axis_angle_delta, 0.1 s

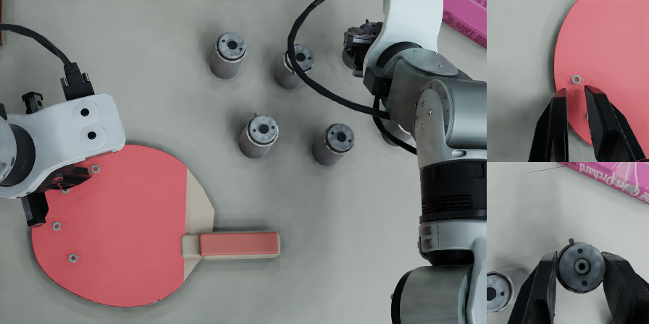R 437 -257 62, 63 -5 -78, -10 -99 -2, 32. L 321 21 32, 12 -48 -87, -97 -25 0, 13. Camera 147 -3 733, 24 -17 -96, -6 -98 16

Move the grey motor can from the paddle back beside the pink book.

right position: 0.2 -0.2 -0.5; rotation: -0.86 -0.48 0.19 0.9; gripper: 2.8
left rotation: -0.84 0.55 -0.04 0.1; gripper: 1.3
